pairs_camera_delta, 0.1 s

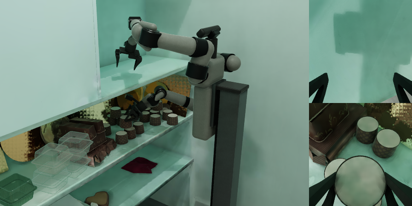R -160 84 1909, -79 60 11, -13 -35 93, 61. L -150 -192 1776, -25 84 47, 96 14 26, 89. Camera 858, 0 -94 -34

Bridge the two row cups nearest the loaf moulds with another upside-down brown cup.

R: position x=-2 y=+6 z=-10 rotation rx=-0.3 ry=+0.1 rz=+0.3 grip=-1
